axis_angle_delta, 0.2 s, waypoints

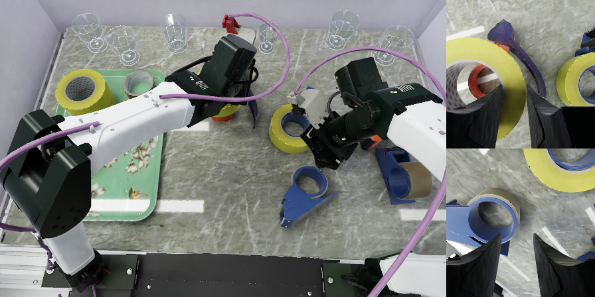R 257 -204 108, 13 32 -94, 80 -60 -9, 38. L 417 -10 141, 74 -27 -62, -29 -96 7, 27. Camera -1 2 731, 40 3 -92, 3 -100 -2

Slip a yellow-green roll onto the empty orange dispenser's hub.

right position: 0.1 0.0 0.1; rotation: -0.26 0.76 0.60 0.5; gripper: 3.8
left position: -0.4 0.2 -1.8; rotation: 0.34 0.28 -0.90 0.6; gripper: 0.9
